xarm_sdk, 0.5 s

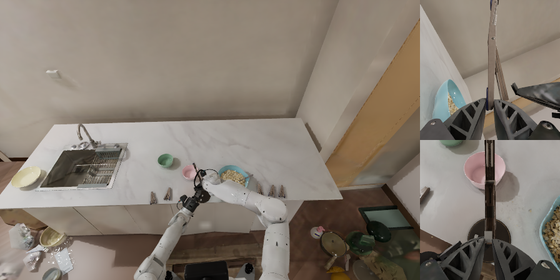R 600 -2 170, 50 20 -84, 36 -93 -1, 8. L 601 0 125, 76 -61 24, -41 -15 90, 7. Camera -65 -10 1250, 69 -4 -72, -8 -100 -2
right.set_servo_cartesian([600.1, -2.1, 170.3, -179.4, -32.7, 20.6])
right.set_gripper_position(85)
left.set_servo_cartesian([601.1, 0.3, 125.2, 74.9, -21.0, 56.7])
left.set_gripper_position(83)

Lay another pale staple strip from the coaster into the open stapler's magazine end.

right.set_servo_cartesian([604.0, -0.2, 161.1, -179.9, -32.2, 20.8])
right.set_gripper_position(34)
left.set_servo_cartesian([601.0, 0.4, 125.0, 74.9, -20.9, 56.8])
left.set_gripper_position(0)
